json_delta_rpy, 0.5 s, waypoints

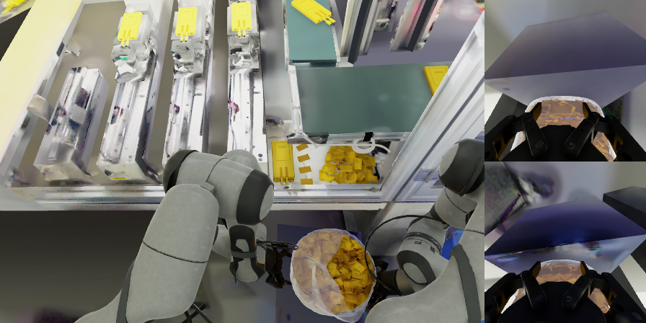R 235 -289 344, 12 55 -82, -97 22 1, 88. L 285 -58 365, -14 -70 -70, 98 -20 0, 88. Camera 10 18 1558, 53 7 -85, -1 -100 -9

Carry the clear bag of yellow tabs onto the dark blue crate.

{"right": {"position": {"x": 0.6, "y": 4.5, "z": 1.1}, "rotation": {"roll": 1.1, "pitch": -1.8, "yaw": -0.7}}, "left": {"position": {"x": 5.5, "y": 3.7, "z": -22.2}, "rotation": {"roll": 0.6, "pitch": -1.2, "yaw": -1.3}}}
